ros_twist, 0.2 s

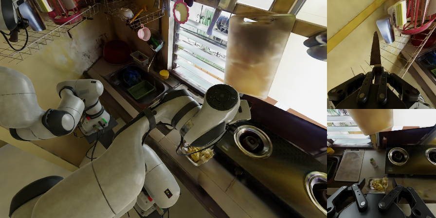R 349 -384 543, 48 0 -88, 0 -100 0, 89. L -79 546 788, -6 73 -68, 88 -29 -38, 24. Camera -60 -446 1089, 42 43 -80, 72 -70 0

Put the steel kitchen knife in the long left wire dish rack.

right_twist: {linear: {x: 0.000, y: 0.000, z: 0.000}, angular: {x: 0.00, y: 0.00, z: 0.00}}
right_gripper: {position: 0.089}
left_twist: {linear: {x: -0.038, y: 0.062, z: -0.063}, angular: {x: 0.07, y: 0.09, z: -0.08}}
left_gripper: {position: 0.000}
